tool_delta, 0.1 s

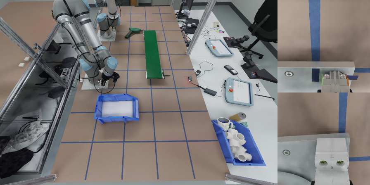R -345 842 590, -50 87 3, -5 0 -100, 37. L -349 872 1526, 2 82 -58, 100 0 3, 30. Camera 914, -1 87 50, 100 1 0

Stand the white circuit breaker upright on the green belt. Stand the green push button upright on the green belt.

R499501496500500500463 L498501496500500500470
